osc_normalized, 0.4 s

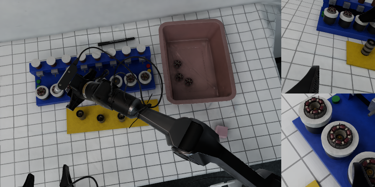R 439 201 75, 45 53 -72, 77 -64 1, 24. L 172 288 144, 93 -8 -37, 0 -98 21, 100. Camera 99 40 953, 29 -6 -95, -21 -98 0

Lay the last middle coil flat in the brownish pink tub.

[-0.016, -0.035, 0.238, 0.001, -0.004, 0.000, 0.71, 0.000, 0.000, 0.000, 0.000, 0.000, 0.000, -1.00]
